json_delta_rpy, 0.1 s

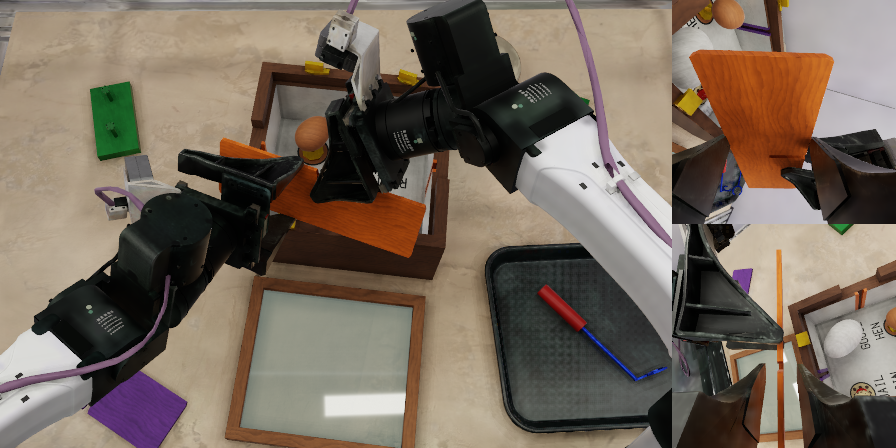R 318 11 239, 8 85 -52, 85 -33 -41, 29. L 313 60 216, 84 -36 -42, 39 -15 91, 75. Camera 0 2 855, 40 0 -92, -1 -100 0

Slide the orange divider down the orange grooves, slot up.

{"right": {"grip": 0.29}, "left": {"grip": 0.71}}
